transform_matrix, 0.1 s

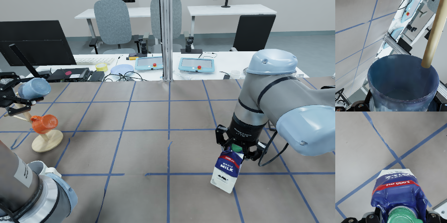R 275 -207 187, 0 0 -100, -57 -82 0, 49. L 472 456 316, 71 -66 -25, 59 38 71, 70. Camera -19 -14 640, 74 2 -67, 0 -100 -2
right matrix: 0.819 -0.573 0.001 0.275 -0.573 -0.819 -0.004 -0.207 0.003 0.003 -1.000 0.187; gripper: 0.049
left matrix: 0.375 0.594 0.712 0.472 0.654 0.375 -0.657 0.456 -0.657 0.712 -0.247 0.316; gripper: 0.070

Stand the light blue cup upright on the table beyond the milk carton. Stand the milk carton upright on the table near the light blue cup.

right matrix: 0.864 -0.504 0.002 0.297 -0.504 -0.864 -0.004 -0.178 0.003 0.002 -1.000 0.187; gripper: 0.009
left matrix: 0.467 0.567 0.678 0.466 0.679 0.261 -0.686 0.432 -0.566 0.782 -0.263 0.305; gripper: 0.029
